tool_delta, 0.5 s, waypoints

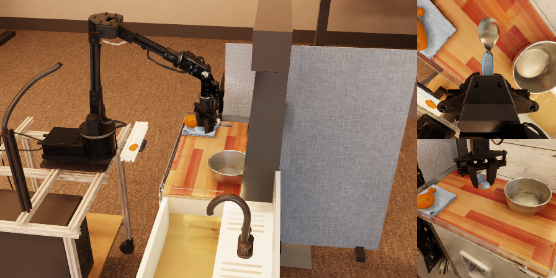R -9 662 1131, 1 100 1, 59 0 -81, 22. Camera 761, 0 53 85, 100 0 0

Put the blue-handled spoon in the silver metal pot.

R457603491500474515478
